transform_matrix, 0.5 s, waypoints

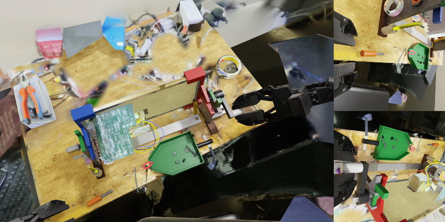R 402 -250 148, 19 75 -63, 89 14 44, 20. L 227 306 55, 27 -76 -59, -94 -33 0, 31. Camera 157 24 823, 40 -9 -91, -21 -98 0
right matrix: -0.418 0.888 0.190 0.402 0.645 0.142 0.751 -0.250 0.640 0.437 -0.632 0.148; gripper: 0.020
left matrix: 0.193 -0.944 0.268 0.227 -0.563 -0.330 -0.758 0.306 0.804 -0.005 -0.595 0.055; gripper: 0.031

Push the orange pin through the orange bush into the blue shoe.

right matrix: -0.414 0.892 0.181 0.399 0.646 0.148 0.749 -0.251 0.641 0.427 -0.637 0.142; gripper: 0.000
left matrix: 0.182 -0.948 0.260 0.244 -0.566 -0.317 -0.761 0.262 0.804 -0.009 -0.594 0.021
